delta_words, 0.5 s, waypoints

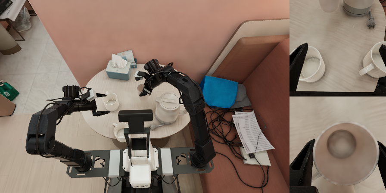R -8 789 525, -49 85 17, 34 1 94, 75. L -207 756 411, 85 42 30, 34 0 -94, 101. Camera 963, 0 86 52, 100 0 0

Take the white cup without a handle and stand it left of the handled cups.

R left 51 up 34 near 56 tipaway 2 ccw 12 tipleft 3 close 15 L right 0 tipaway 0
